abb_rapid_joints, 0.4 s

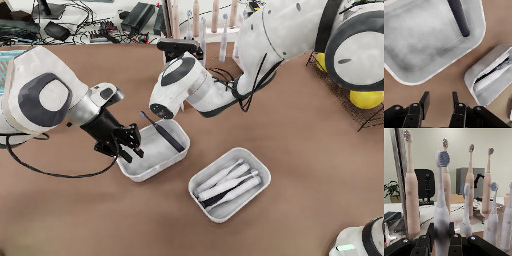R joints 32 43 23 -95 -118 101 133, 660 -77 243, 97 -22 -6, -22 -97 3, 23. L joints -38 1 -18 -145 -60 152 -6, 246 86 160, -17 -48 -86, 10 -88 47, 39. Camera -111 -69 769, 59 -1 -80, -2 -100 0
T_ROB_R: MoveAbsJ [31.9,43.4,22.8,-95.4,-118.4,100.6,133.4], vmax, fine, tool0;
T_ROB_R: g_MoveTo 23.0;
T_ROB_L: MoveAbsJ [-38.5,1.3,-18.5,-145.1,-60.3,152.5,-6.3], vmax, fine, tool0;
T_ROB_L: g_MoveTo 39.0;

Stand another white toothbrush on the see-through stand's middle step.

T_ROB_R: MoveAbsJ [32.7,47.8,22.1,-92.8,-122.0,102.4,136.0], vmax, fine, tool0;
T_ROB_R: g_MoveTo 0.0;
T_ROB_L: MoveAbsJ [-43.7,1.5,-23.7,-144.4,-46.7,163.0,-14.3], vmax, fine, tool0;
T_ROB_L: g_MoveTo 39.2;
